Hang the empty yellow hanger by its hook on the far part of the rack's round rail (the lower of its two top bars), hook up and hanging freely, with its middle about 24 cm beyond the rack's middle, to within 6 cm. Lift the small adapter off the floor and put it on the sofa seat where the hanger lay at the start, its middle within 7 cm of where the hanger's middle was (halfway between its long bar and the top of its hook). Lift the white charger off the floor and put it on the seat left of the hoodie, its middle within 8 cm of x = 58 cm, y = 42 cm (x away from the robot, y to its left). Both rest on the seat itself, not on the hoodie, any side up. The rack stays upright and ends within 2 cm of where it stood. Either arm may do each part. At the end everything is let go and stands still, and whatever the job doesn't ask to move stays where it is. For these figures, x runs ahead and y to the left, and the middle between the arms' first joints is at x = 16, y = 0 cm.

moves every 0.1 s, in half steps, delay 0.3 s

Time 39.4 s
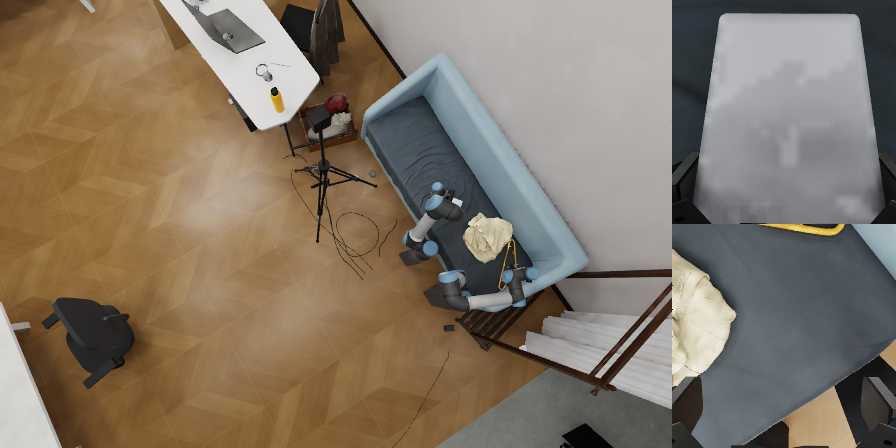C580 R797999264500600502483502402085 L733999410559578478465500406084

hold
L503502499
L503504499
L503506499
L503504499
L503506499
L503506499
L503508499
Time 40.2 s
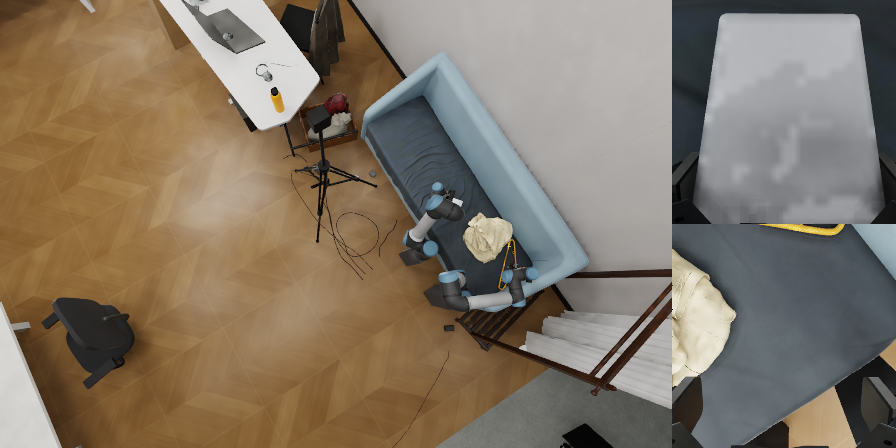C580 R797999264500600502483502402085 L733999409559578478465500406084

L503506499
L503506499
L503506499
L503506499
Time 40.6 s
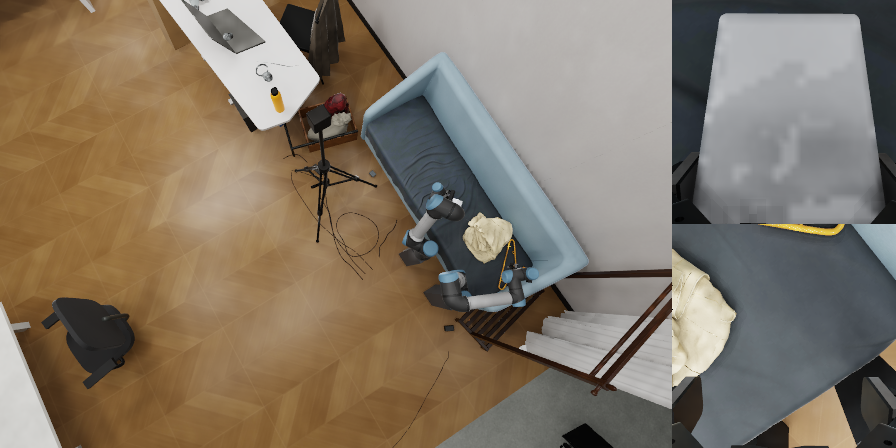C580 R797999264500600502483502402085 L733999409559578478465500406084

L502506501
L500506500
L500506500
L502506501
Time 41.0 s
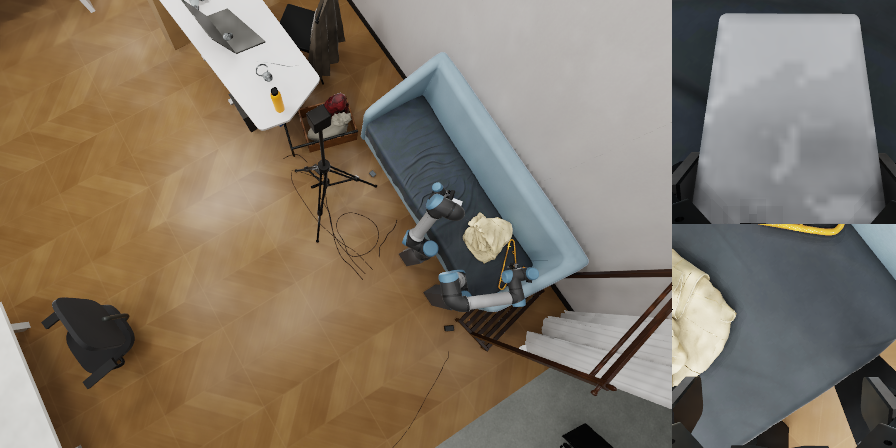C580 R797999264500600502483502402085 L733999409559578478465500406084

L502506501
L502506501
L502506501
L502506501
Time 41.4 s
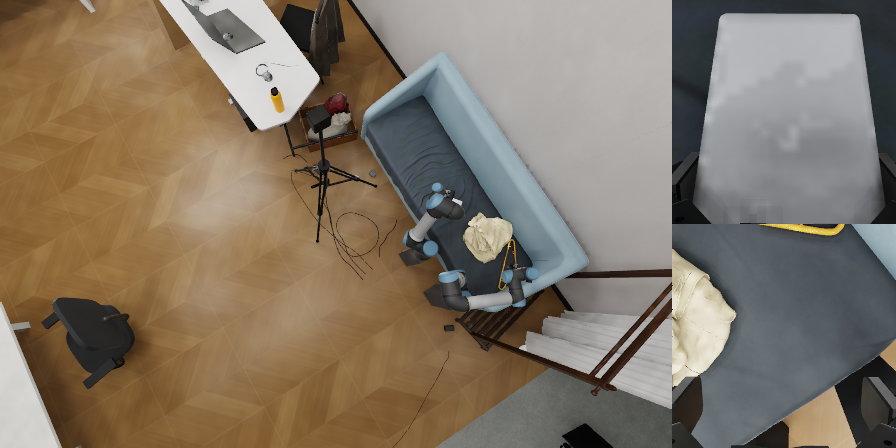C580 R797999264500600502483502402085 L733999409559578478465500406084

L502504501
L502506501
L502506501
L502506501
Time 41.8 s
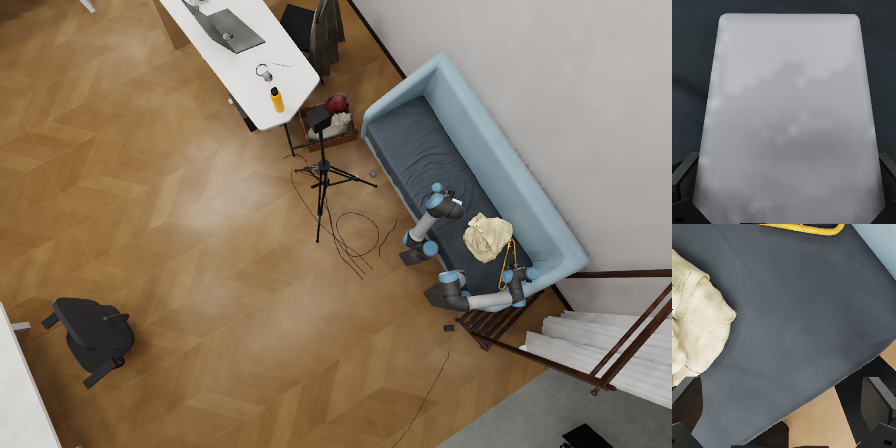C580 R797999264500600502483502402085 L733999409559578478465500406084

L502504501
L502506501
L502506501
L502508501
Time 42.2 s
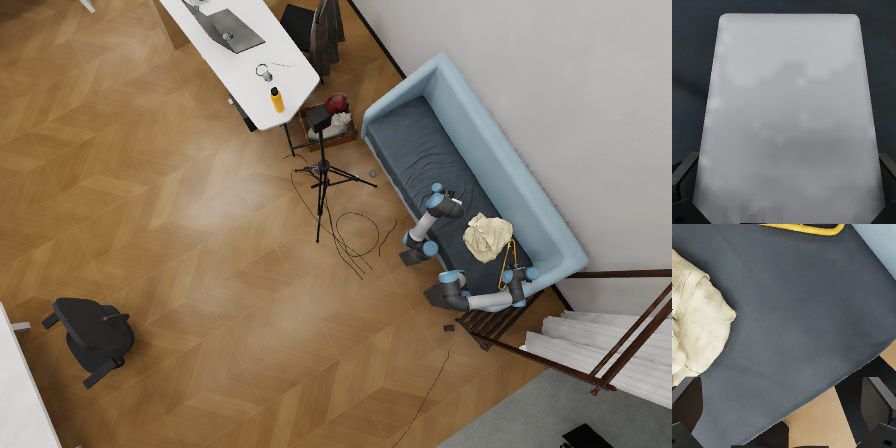C580 R797999264500600502483502402085 L733999409559578478465500406084

L500500500
hold
L498498499
L498496499
